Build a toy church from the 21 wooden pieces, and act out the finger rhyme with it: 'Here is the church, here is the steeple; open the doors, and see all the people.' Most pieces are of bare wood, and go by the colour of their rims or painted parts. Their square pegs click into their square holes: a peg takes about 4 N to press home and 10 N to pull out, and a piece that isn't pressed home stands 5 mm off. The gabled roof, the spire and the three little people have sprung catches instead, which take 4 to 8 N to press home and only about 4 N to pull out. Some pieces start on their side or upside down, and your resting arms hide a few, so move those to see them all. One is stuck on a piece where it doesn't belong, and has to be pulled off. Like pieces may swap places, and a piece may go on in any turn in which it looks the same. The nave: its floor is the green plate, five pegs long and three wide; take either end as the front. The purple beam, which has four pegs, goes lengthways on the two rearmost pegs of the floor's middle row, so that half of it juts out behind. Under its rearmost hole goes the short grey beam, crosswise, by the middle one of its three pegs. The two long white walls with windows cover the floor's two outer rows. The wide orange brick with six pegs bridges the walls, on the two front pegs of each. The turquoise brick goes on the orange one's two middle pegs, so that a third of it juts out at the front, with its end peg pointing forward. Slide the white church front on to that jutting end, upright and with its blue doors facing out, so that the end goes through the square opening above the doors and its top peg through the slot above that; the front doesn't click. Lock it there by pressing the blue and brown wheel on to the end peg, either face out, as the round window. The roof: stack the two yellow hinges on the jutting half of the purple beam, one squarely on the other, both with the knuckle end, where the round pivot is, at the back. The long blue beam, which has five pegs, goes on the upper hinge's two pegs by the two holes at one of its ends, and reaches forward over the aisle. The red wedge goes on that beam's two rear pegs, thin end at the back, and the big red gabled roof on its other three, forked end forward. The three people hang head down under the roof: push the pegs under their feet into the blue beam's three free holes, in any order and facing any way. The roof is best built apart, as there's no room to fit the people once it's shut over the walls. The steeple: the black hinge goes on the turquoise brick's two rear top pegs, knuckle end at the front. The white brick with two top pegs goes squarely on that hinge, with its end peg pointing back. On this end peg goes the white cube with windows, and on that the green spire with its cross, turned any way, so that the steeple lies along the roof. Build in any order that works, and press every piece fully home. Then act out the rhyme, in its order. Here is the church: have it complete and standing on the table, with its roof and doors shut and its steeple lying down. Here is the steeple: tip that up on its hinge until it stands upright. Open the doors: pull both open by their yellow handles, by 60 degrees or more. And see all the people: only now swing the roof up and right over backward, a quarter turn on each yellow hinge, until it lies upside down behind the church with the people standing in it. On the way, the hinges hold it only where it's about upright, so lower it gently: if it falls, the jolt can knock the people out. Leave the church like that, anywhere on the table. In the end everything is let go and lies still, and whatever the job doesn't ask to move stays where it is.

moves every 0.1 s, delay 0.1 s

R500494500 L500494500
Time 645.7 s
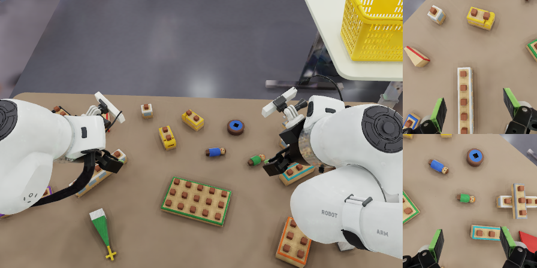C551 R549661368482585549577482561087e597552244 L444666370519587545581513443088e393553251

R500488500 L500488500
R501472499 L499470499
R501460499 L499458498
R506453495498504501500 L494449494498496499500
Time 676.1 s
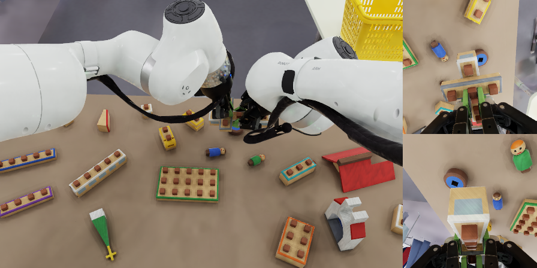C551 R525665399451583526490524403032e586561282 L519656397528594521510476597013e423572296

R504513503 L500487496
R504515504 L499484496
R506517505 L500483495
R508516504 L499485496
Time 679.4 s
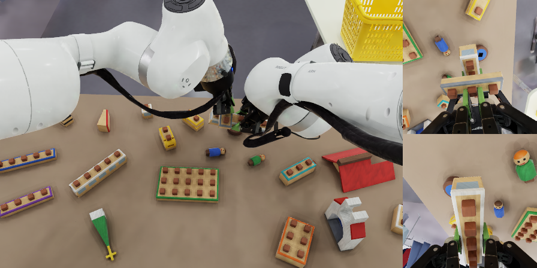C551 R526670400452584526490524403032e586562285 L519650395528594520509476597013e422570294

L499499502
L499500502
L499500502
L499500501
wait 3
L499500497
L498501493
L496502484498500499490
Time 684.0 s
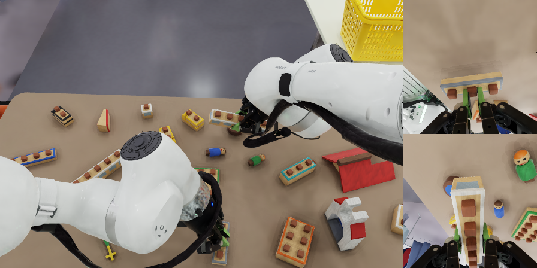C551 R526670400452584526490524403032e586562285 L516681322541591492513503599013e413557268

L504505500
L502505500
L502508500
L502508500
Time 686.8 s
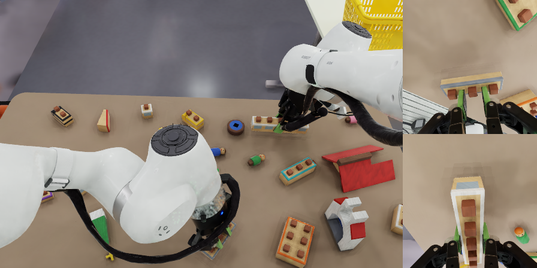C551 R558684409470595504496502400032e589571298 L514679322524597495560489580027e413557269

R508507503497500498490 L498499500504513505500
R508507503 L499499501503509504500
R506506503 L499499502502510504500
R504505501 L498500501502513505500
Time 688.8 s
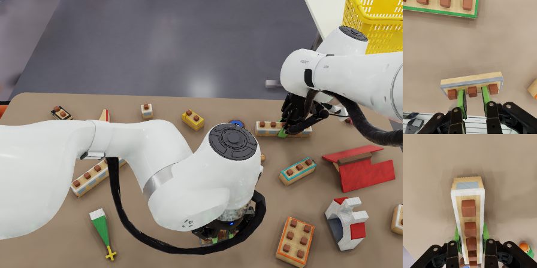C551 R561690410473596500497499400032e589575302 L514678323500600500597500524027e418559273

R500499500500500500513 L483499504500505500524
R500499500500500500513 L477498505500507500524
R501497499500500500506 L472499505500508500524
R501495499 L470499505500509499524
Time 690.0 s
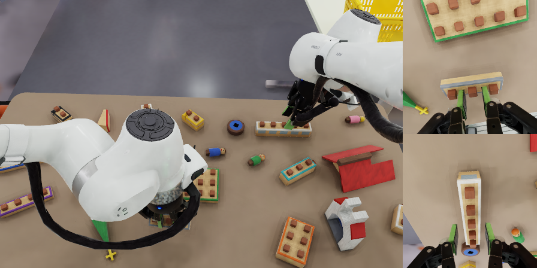C551 R564680410473596501497500400045e590571299 L484677330500600500600500491027e405554262

R502493498 L471500506499509500524
R501496498 L471499506500509500524
R501497499 L470499506500509499524
R501497499 L470499505500509499524
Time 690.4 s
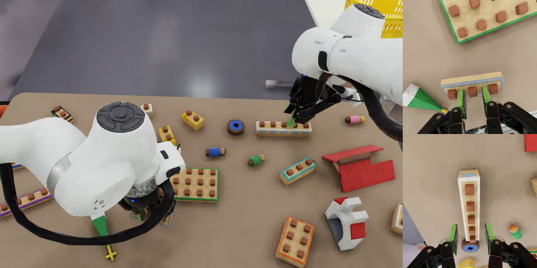C551 R565677410473596500497500400045e590570298 L472678333499600500597501477027e401553258

R501496498 L470500505500509499524
R501497498 L471499506500509500524
R501497498 L471499506500509500524
R501498498 L470499506500509500524
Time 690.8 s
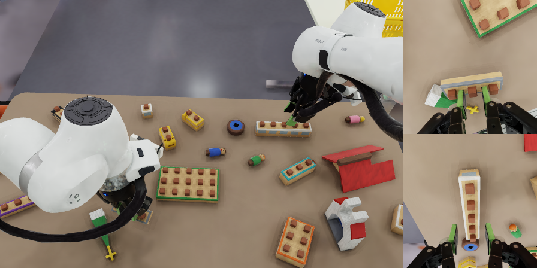C551 R565676410473596500497500400045e590570298 L460677336500600500594500465027e396553254

R500498498 L469499506500510500524
R500498498 L469499506500510500524
R500498499 L470499506500509500524
L470499505500509500524
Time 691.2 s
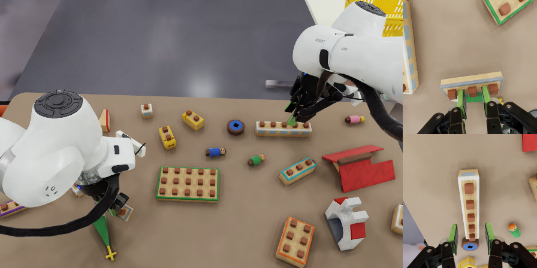C551 R565675410473596500497499400045e590570297 L448677339500600500588500452027e393553251

L470499505500509500524
L469499505500509500524
L469500506500509500524
R500499500 L470499506500509500524
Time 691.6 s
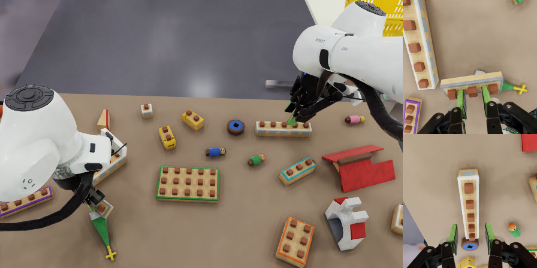C551 R565675410473596500497499400045e591570297 L435677342500600500579500439027e389553249

L470499506500509500524
L470499505500509500524
L469499505500509500524
L470499505500509500524
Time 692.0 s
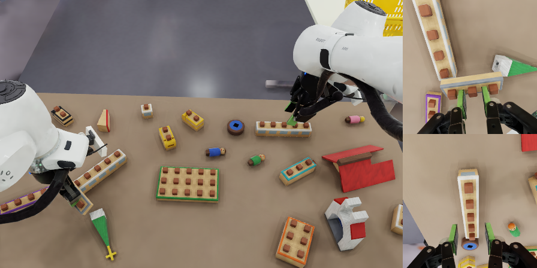C551 R565675410473596500497499400045e591570297 L423677345500600501571500429027e387553248

L470499505500510500524
L470500505499510500524
L470499506499509500524
L471498506500509500524
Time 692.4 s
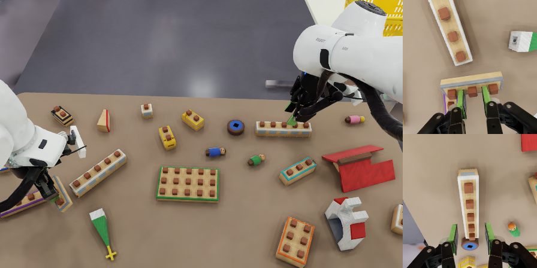C551 R565675410473596500497499400045e591570297 L411677348500600500560500420027e385553247

L482499504500505500524
L485501502500504500524
L485500503500505501524
L482500504500505500524
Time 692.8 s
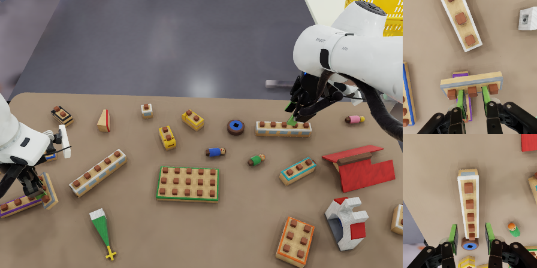C551 R565675410473596500497499400045e591570297 L403677350500600500553500415027e384554247

L488500503500504500524
L492503502500503500524
L493505502500502500524
L492505503500502500524
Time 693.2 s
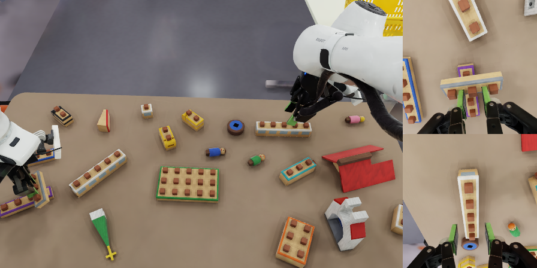C551 R565675410473596500497499400045e591570297 L399677351500600500549500413027e383554248

L493504502500502500524
L495502502500502500524
L495505501500501500524
L497507501500500500524
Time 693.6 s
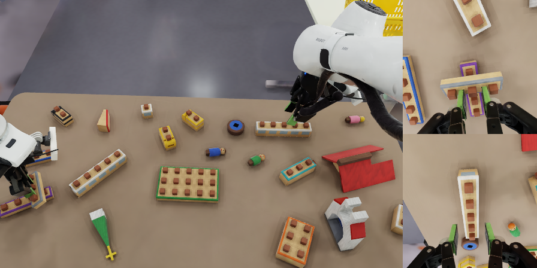C551 R565675410473596500497499400045e591570297 L396679352500600500546500411027e383553249

L498506501500500500524
L499502500500500500524
L500499500500500500524
L500499500500500500524
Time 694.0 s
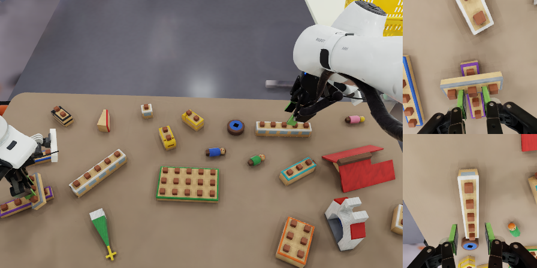C551 R565675410473596500497499400045e591570297 L396681352500600500546500411028e384553251

L500499500500500500524
L499506500500500500524
L499512500500500500524
L499518500500500500524
L500500500500500500524
L500500500500500500524
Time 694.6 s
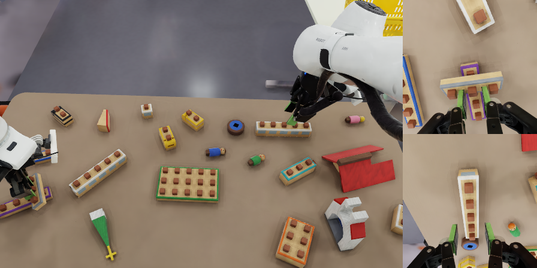C551 R565675410473596500497499400045e591570297 L396681352500600500546500411027e384553251

L500502501500500500524
L500499501500500500524
L500500500500500500524
L500500500500500500524
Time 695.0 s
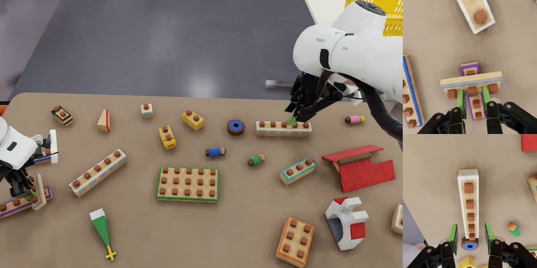C551 R565675410473596500497499400045e591570297 L396682352500600500546500411027e384553251

L500491500500500500524
L500482500500500500524
L500476499500500500524
L499477498500500500524
L499489499500500500524
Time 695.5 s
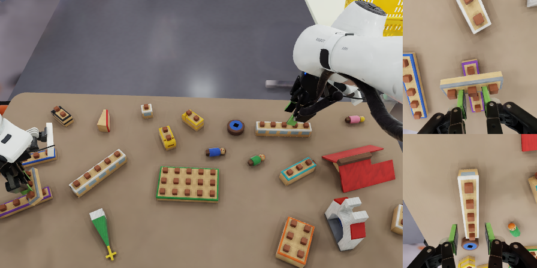C551 R565675410473596500497499400045e591570297 L396675352500600500546500411027e382554247

L499496500499500501524
L500502500499500501524
L500501500500500501524
L499500500500500500524
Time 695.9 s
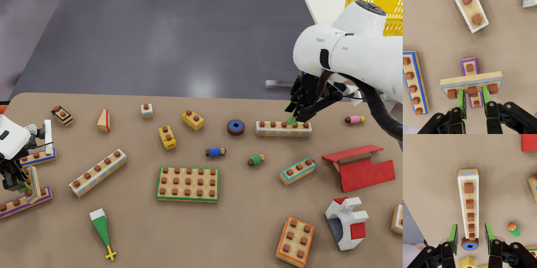C551 R565675410473596500497499400045e591570297 L396673352500600500546500411027e382554246

L499500500500500500524
L500500500500500500524
L500500500500500500524
L500500500500500500524
L502501498500501501524
L503501497500502502524
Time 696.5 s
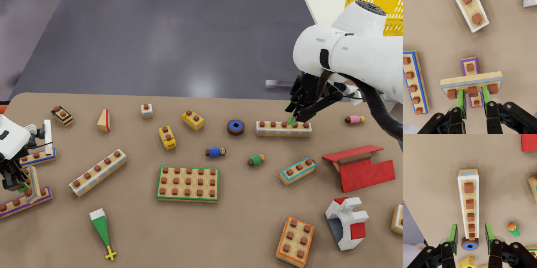C551 R565675410473596500497499400045e591570297 L396673352500600500546500411027e382554246

L508504492501506506524
L510505488501509509524
L515507484500511511524
L515507484500512511524
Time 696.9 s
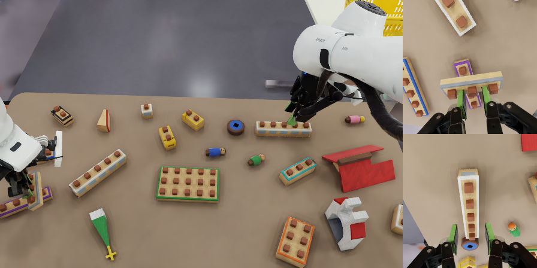C551 R565675410473596500497499400045e591570297 L399675348490600501536504407027e383554244

L515507483499512512524
L515508482499512513524
L515507483498512513524
L515507483498511513524
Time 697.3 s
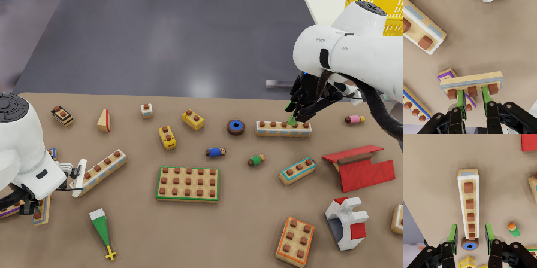C551 R565675410473596500497499400045e591570297 L405678341473596503516508402028e385554243

L514508484497510512524
L512507487497509511524
L509505492498506507524
L506505495498504505524
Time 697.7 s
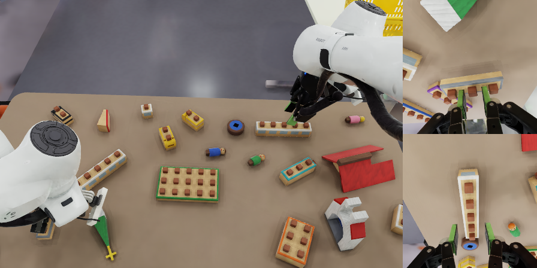C551 R565675410473596500497499400045e591570297 L410681334459591505501506400028e388553245

L504507495498503504524
L504508495498503504524
L503505498500502503524
L501504500500501501524
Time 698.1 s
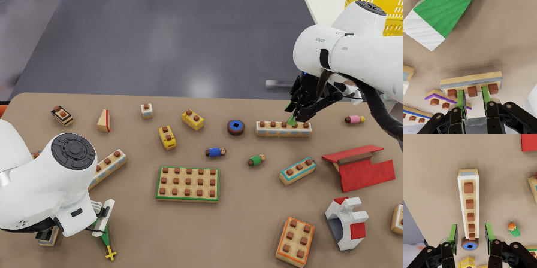C551 R565675410473596500497499400045e591570297 L412683332454589505496504400028e391553248

L500506500500500501524
L501508500500500500524
L501507501500500500524
L500504501500500500524
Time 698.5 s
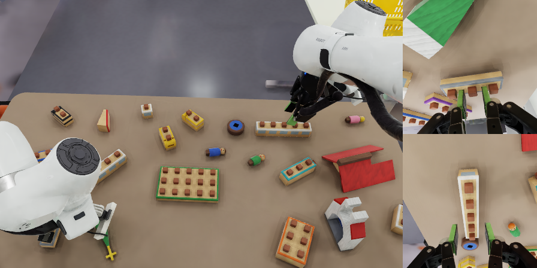C551 R565675410473596500497499400045e591570297 L412685332454588506495504400028e392553249

L499504500500500500524
L500503501500500500524
L500502501500500500524
L500501501500500500524
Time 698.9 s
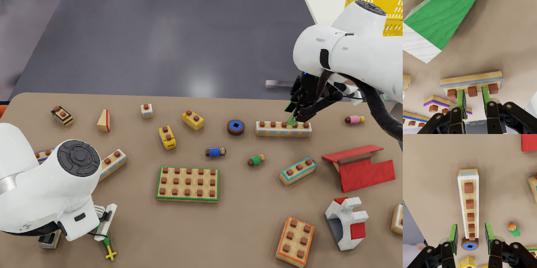C551 R565675410473596500497499400045e591570297 L412686332454588505495503400028e392553250

L500500501500500500524
L500501501500500500524
L500500500500500500493
L500500500500500500493
L500499500500500500493
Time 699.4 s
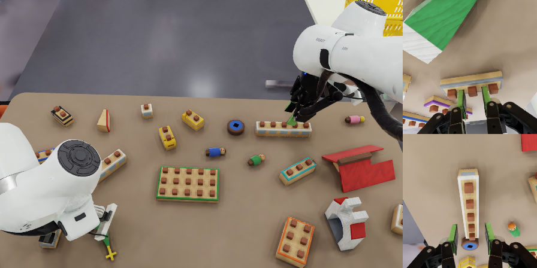C551 R565675410473596500497499400045e591570297 L412687332454588505495503400028e392553250

hold
hold
hold
L501495499
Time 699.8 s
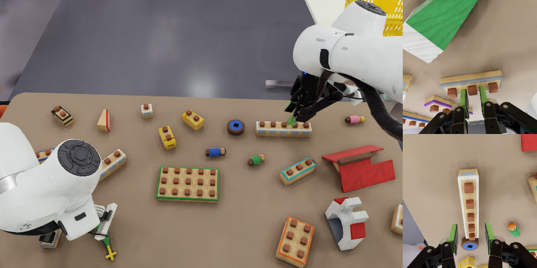C551 R565675410473596500497499400045e591570297 L412687332454588506495503400020e392553250

L504491499
L500500500
L500500500
L499502500
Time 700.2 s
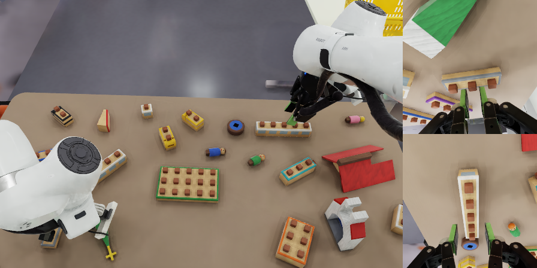C551 R565675410473596500497499400045e591570297 L413685332454588505495503400020e392553249

L502497502
hold
hold
hold
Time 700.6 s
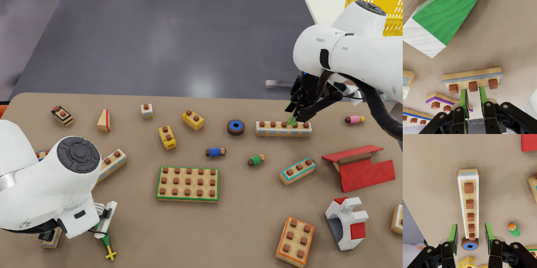C551 R565675410473596500497499400045e591570297 L412685332454588506495504400020e392553249

L503497499
L504493499
L503487502501497499500
L501483505501495497500
L494487512501491495500
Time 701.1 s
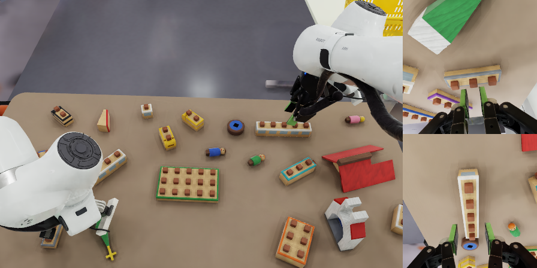C551 R565675410473596500497499400045e591570297 L414683333454589505496504400020e391553248

L488491517501488494500
L483496522501486493500
L484497523501486492500
L483498522500486493500
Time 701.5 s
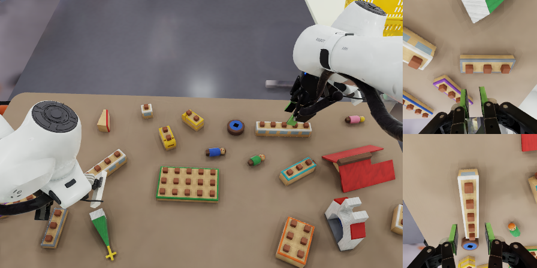C551 R565675410473596500497499400045e591570297 L409678340462593499516506401020e390553249

L484498521500487494500
L491499514500492496500
L492499511499493496500
L492500510499492496500
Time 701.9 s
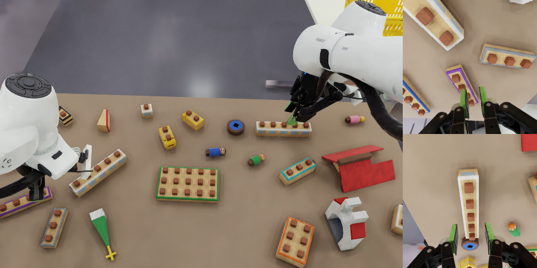C551 R565675410473596500497499400045e591570297 L404677347470595494532504405020e390553254

L489499513499491497500
L493500509500495498500
L497502505500496499500
L495503504500496499500
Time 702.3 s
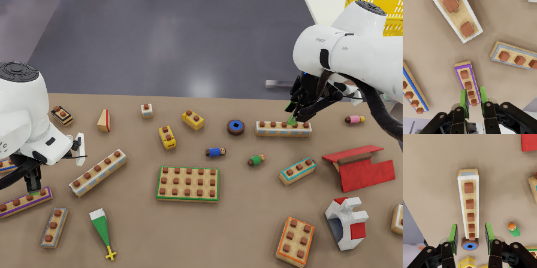C551 R565675410473596500497499400045e591570297 L400677351474596490541501409020e391553257

L494504506500497499500
L495504506500497498500
L497503504
L498505502
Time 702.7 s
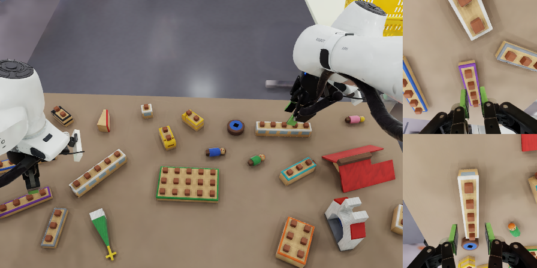C551 R565675410473596500497499400045e591570297 L399678352476596489545501411020e391553259

L499506501
L499505501
L499502501
hold
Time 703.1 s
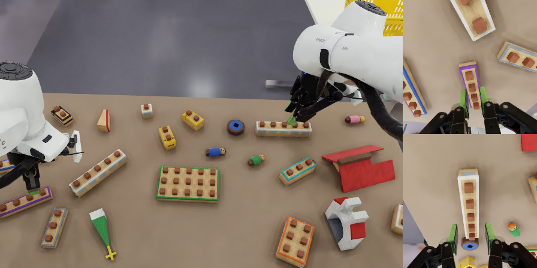C551 R565675410473596500497499400045e591570297 L398679352477597488545500411020e391553260

hold
hold
L499500501500499500531
L499500501500499500531
L496506500500499500528
